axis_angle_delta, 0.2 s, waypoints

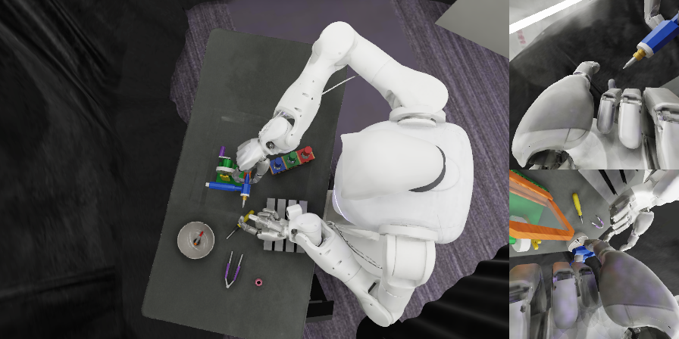R 450 38 188, 1 53 -85, -100 3 1, 13, tips -46 -78 195, -46 -99 193, -28 -72 101, -7 -73 95, 13 -82 86. L 429 156 205, 78 -37 50, 57 14 -81, 36, tips -50 68 196, -48 113 196, -26 75 101, -7 77 96, 12 80 85. Camera 393 244 1402, 3 -20 -98, -99 -14 0

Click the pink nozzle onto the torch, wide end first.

right position: 0.0 -0.1 -0.1; rotation: -0.84 0.12 0.53 0.9; gripper: 0.0; thumb: 0.0 0.0 0.0; index: 0.0 0.1 0.0; middle: 0.0 0.0 0.0
left position: -1.1 0.8 1.0; rotation: 0.92 -0.24 -0.31 14.7; gripper: 3.9; thumb: 0.0 0.0 0.0; index: 0.0 0.0 0.0; middle: 0.0 0.0 0.0
